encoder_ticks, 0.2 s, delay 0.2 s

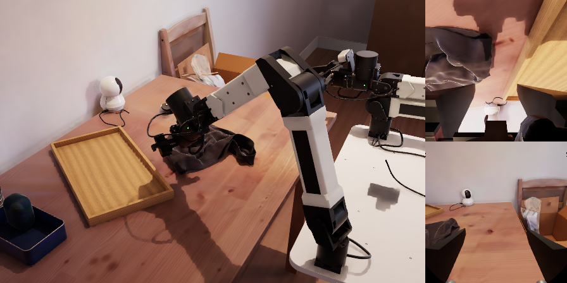R joints 0 3 0 0 1 2, 245 -304 164, 100 -2 -6, -2 -100 -4, 88. L joints -15 110 70 -7 8 11, 475 149 71, 60 -31 -74, 48 87 2, 57. Camera -82 1022 717, 38 -77 -52, -89 -45 1
2047,2077,2051,2052,2060,2071,88,1877,3295,2847,1965,2141,2178,57

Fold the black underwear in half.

2047,2077,2051,2052,2060,2071,88,1870,3374,2941,1904,2155,2191,56
